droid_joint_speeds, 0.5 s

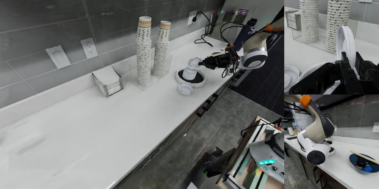R joints -38 17 -3 -131 97 103 28, 561 -171 138, 78 61 -15, 62 -78 5, 16. Camera 271 601 579, 52 -43 -74, -63 -77 0

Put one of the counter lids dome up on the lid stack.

[-0.01, 0.00, 0.00, 0.00, 0.00, -0.03, -1.81, 0.83]
